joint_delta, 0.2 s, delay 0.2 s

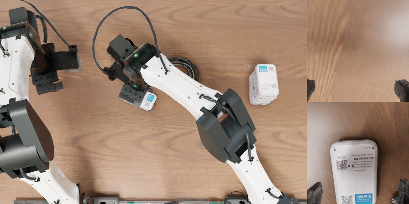R joints 45 137 118 -63 -2 -20, 354 102 56, 8 12 -99, 90 -44 2, 79. L joints 14 111 92 -64 0 90, 379 348 117, 10 3 -99, -96 -25 -10, 79. Camera 26 38 890, 33 2 -95, 0 -100 -2

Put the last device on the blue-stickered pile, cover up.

R502498483511495495499 L500500500500500498502
